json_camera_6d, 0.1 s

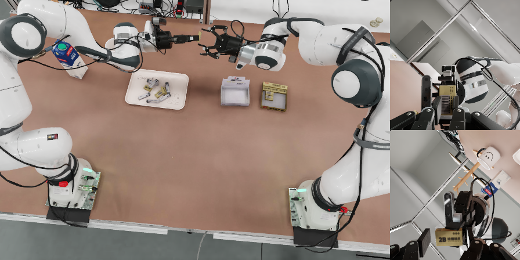R 29 -397 1037, -95 -30 6, -26 89 37, 58. L 6 -394 1036, 99 -1 -17, -16 34 -93, 20. Camera 1085, 2 -41 -91
{"right": {"position": [0.029, -0.397, 1.037], "rotation": [0.168, -0.337, 0.926, -0.256, 0.893, 0.371], "gripper": 0.058}, "left": {"position": [0.006, -0.394, 1.036], "rotation": [-0.063, -0.941, -0.333, -0.156, 0.339, -0.928], "gripper": 0.020}}

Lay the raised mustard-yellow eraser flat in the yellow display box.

{"right": {"position": [0.030, -0.397, 1.033], "rotation": [0.164, -0.340, 0.926, -0.255, 0.892, 0.373], "gripper": 0.059}, "left": {"position": [0.006, -0.394, 1.036], "rotation": [-0.065, -0.941, -0.333, -0.155, 0.339, -0.928], "gripper": 0.000}}
